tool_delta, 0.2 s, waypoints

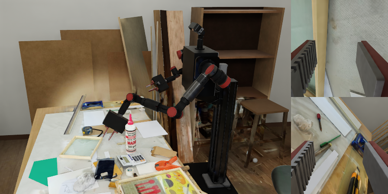R 26 684 2082, -86 24 -45, -48 -66 57, 38. L -242 799 1464, -51 85 -15, 86 52 -1, 32. Camera 849, 0 34 94, 100 0 0

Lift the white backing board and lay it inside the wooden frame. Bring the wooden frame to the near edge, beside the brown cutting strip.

R500500500500500500501 L455477511499496509499
